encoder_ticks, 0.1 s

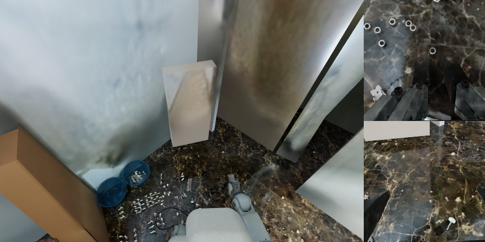R joints -69 68 20 101 22 -33 6, 552 -221 245, 82 10 -56, 13 -99 1, 101. L joints 85 -91 -16 -93 33 36 29, 295 22 30, 37 -31 -88, -64 -77 0, 16. Camera -55 69 1545, 67 1 -74, -3 -100 -3
1265,2826,2274,3201,2301,1670,2121,101,3020,1018,1867,995,2427,2456,2374,16

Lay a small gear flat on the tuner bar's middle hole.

1265,2826,2274,3201,2301,1670,2121,101,3018,1017,1868,995,2425,2455,2374,17
